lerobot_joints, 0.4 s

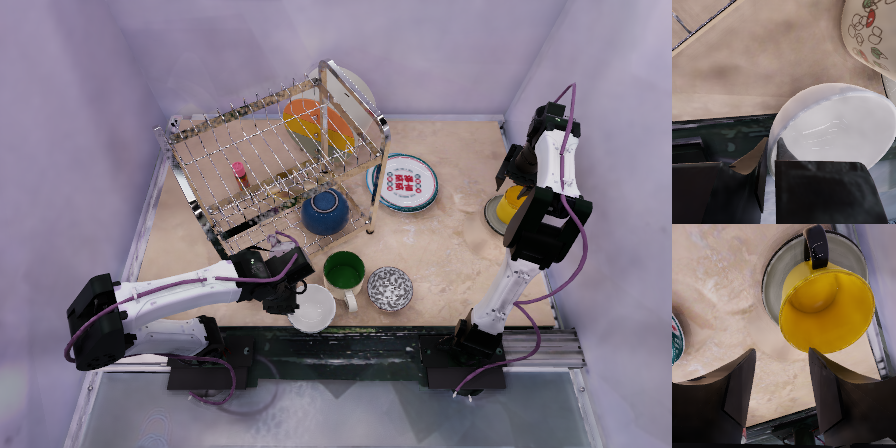R joints -21 118 110 -67 4 7, 394 -463 138, 22 -15 -96, -49 -87 2, 49. L joints -62 68 43 -53 -8 -62, 90 116 82, 23 -14 -96, -1 -99 14, 7. Camera -172 8 955, 49 0 -87, 0 -100 0
{"right_j1.pos": -21.4, "right_j2.pos": 117.9, "right_j3.pos": 109.9, "right_j4.pos": -66.7, "right_j5.pos": 3.6, "right_j6.pos": 7.2, "right_grip.pos": 56, "left_j1.pos": -62.4, "left_j2.pos": 67.9, "left_j3.pos": 43.5, "left_j4.pos": -52.6, "left_j5.pos": -7.8, "left_j6.pos": -61.9, "left_grip.pos": 8}

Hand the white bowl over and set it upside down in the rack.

{"right_j1.pos": -21.4, "right_j2.pos": 117.9, "right_j3.pos": 109.9, "right_j4.pos": -66.7, "right_j5.pos": 3.6, "right_j6.pos": 7.2, "right_grip.pos": 57, "left_j1.pos": -62.9, "left_j2.pos": 66.2, "left_j3.pos": 47.1, "left_j4.pos": -55.0, "left_j5.pos": -8.1, "left_j6.pos": -62.7, "left_grip.pos": 0}
